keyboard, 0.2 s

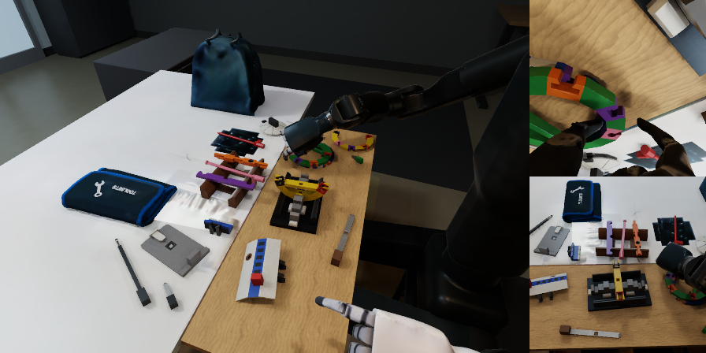R 85 550 765, -24 87 43, -88 -1 -47, 35, tips 9 88 177, 9 143 190, -6 89 119, -24 94 123, -44 99 121. L 102 422 221, -61 49 62, -71 -69 -15, 64, tips -14 88 177, -13 171 180, 3 103 116, 23 104 115, 41 111 118. Camera 570, 0 63 77, 100 0 0

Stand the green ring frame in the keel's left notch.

R> s1 q1 x35 thumb 0 4 -1 index 0 -11 -3 L> z3
